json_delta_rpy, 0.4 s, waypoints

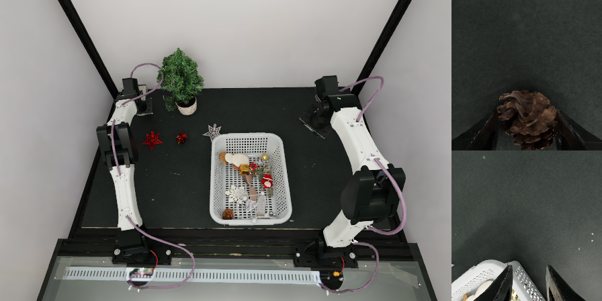R 390 -269 200, 43 4 -90, -57 -76 -31, 26. L 631 407 28, 59 6 -80, 10 -99 0, 42. Camera -182 -16 941, 54 4 -84, 2 -100 -4

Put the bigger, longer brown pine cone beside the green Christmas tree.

{"right": {"position": {"x": -0.1, "y": -0.2, "z": -0.1}, "rotation": {"roll": 0.0, "pitch": 0.0, "yaw": 0.1}}, "left": {"position": {"x": 0.6, "y": -0.9, "z": -0.8}, "rotation": {"roll": -0.2, "pitch": -0.3, "yaw": -0.3}, "grip": 0.42}}
